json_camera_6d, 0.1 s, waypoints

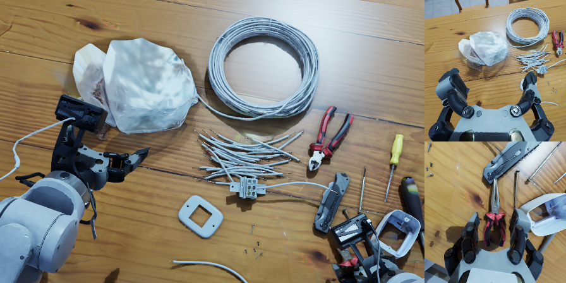R 267 227 978, -21 -13 97, 90 -41 15, 68. L -173 -6 874, 26 -53 81, 94 31 -10, 120. Camera 1029, 0 -34 -94
{"right": {"position": [0.267, 0.227, 0.978], "rotation": [-0.376, -0.905, -0.201, 0.902, -0.407, 0.146], "gripper": 0.068}, "left": {"position": [-0.173, -0.006, 0.874], "rotation": [0.198, -0.789, -0.582, 0.944, 0.314, -0.103], "gripper": 0.120}}

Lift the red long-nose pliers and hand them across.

{"right": {"position": [0.265, 0.230, 0.985], "rotation": [-0.379, -0.903, -0.202, 0.900, -0.411, 0.146], "gripper": 0.068}, "left": {"position": [-0.173, -0.006, 0.874], "rotation": [0.198, -0.789, -0.582, 0.944, 0.314, -0.103], "gripper": 0.120}}
